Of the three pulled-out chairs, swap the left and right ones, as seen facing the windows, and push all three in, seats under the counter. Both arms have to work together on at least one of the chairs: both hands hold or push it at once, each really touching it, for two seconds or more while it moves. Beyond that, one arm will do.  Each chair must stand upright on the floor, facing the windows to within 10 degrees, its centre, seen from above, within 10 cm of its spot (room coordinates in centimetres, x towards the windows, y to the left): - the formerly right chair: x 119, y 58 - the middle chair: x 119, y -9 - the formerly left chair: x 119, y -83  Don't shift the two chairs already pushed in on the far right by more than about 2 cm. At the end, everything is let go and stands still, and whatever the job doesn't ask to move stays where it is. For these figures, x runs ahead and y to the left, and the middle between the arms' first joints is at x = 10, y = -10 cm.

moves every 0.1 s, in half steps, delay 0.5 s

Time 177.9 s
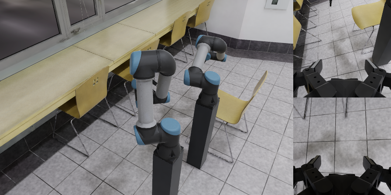C538 R637862834457590507555520581085 L517779625537568563570525432085

R680426333474490525500
R665424336478492527500
R641426348481492527500
R614432366487494525500
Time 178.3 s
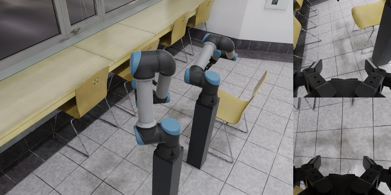C538 R661858821453588496551531580085 L517779625537568563570525432085

R588442391490496522500
R562456419493496517500
R539470447495498510500
R523482469497498505500
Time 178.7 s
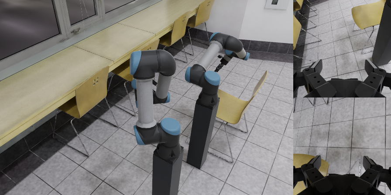C538 R682850802445582485544544578085 L517779625537568563570525432085

R512490484
R506494492
R503496497
R502498499
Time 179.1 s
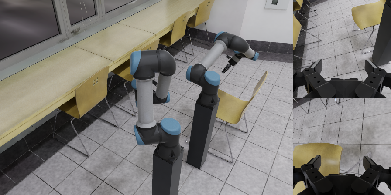C538 R694843788438576480538551577085 L517779625537568563570525432085

hold
hold
hold
R520498496504502502500
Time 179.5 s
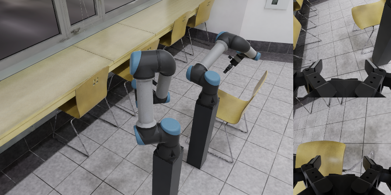C538 R696842785437575479537553577085 L517779625537568563570525432085

R569494482514504504500
R643490460529508506500
R722484429546512507500
R696486436542512506500
R744484402551514504500
R683492421540510503500
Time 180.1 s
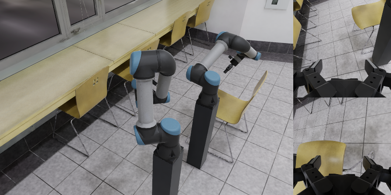C538 R697842785437575479536553577085 L517779625537568563570525432085

R726488385548512498500
R756484352557514493500
R707488373547512493500
R717486351549512489500
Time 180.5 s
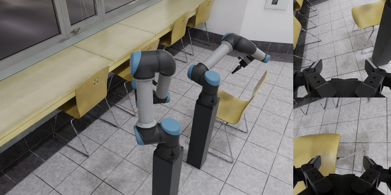C538 R717839779435575492538542582085 L517779625537568563570525432085

R697488352545512488500
R665490370536510487500
R617496403526508490500
R571502438516506494500
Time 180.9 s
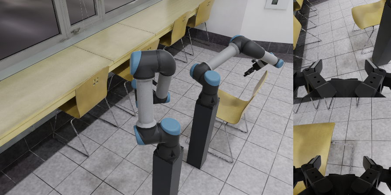C538 R744836767435575511543524587085 L517779625537568563570525432085

R535506467509502498500
R515508484
R505510493
R500510497
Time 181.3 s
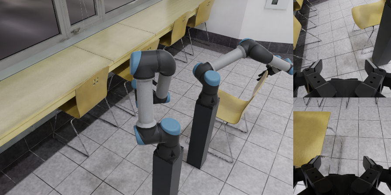C538 R768834750440575528548506588085 L517779625537568563570525432085

R497510500
R496508501
R496504501
hold
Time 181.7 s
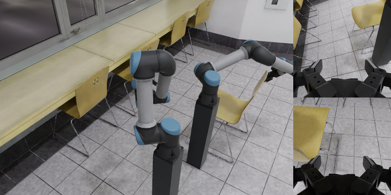C538 R775833744442574533549500587085 L517779625537568563570525432085

hold
hold
R498510483
R495536433500502503500
